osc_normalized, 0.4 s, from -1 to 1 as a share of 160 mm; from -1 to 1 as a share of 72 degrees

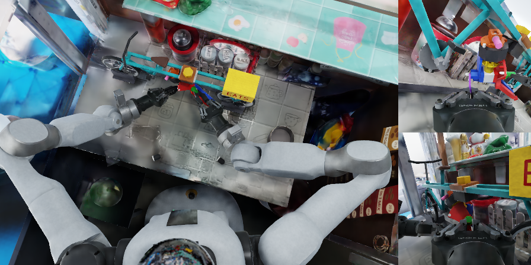R 495 -55 125, 85 49 -19, 47 -87 -13, 12. L 544 11 53, 43 -88 -19, -70 -46 55, 4. Camera 160 -41 1182, 17 -1 -98, -6 -100 0

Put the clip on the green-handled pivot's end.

[0.000, 0.000, 0.000, 0.000, 0.000, 0.000, 1.00, 0.030, -0.014, 0.025, 0.000, 0.000, 0.000, 1.00]
